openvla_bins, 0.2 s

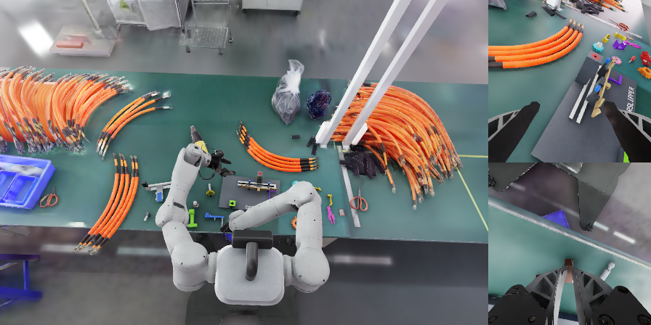R -67 344 1384, -19 28 94, -92 29 -27, 10. L -69 28 1405, 74 25 63, 33 68 -66, 82. Camera 1395, 1 -48 -88

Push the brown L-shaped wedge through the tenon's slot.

128 123 119 128 128 128 0 128 128 128 128 128 128 255
